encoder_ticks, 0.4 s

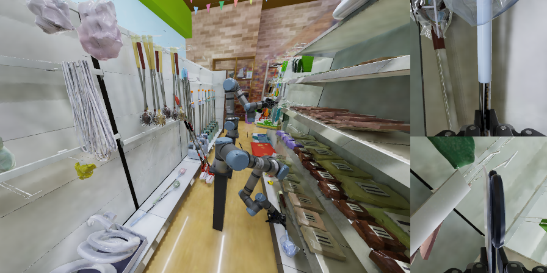R joints 81 -84 -147 62 121 -131, -408 -306 972, -91 -39 15, 38 -62 69, 15. L joints -233 -204 -86 59 62 119, -533 284 48, -71 4 -70, 70 -1 -72, 12. Camera -112 1117 1093, 29 -89 -37, -95 -31 0
2974,1088,377,2749,3429,561,15,-605,-278,1066,2717,2759,3400,12

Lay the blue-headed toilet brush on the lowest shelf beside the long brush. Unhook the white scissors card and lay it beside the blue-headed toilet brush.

2826,991,367,2772,3430,562,0,-626,-296,1117,2690,2771,3382,0
